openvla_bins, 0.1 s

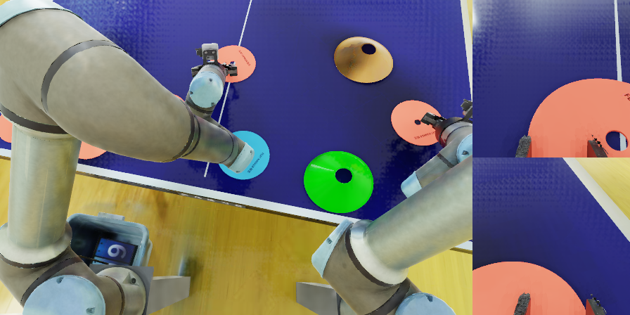R 583 -99 804, 38 -31 87, 85 50 -20, 45. L -62 -297 924, 3 -47 88, 100 -3 -5, 45. Camera 756, -2 -37 -93

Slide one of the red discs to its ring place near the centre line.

128 128 128 128 128 128 131 129 127 128 128 128 128 132
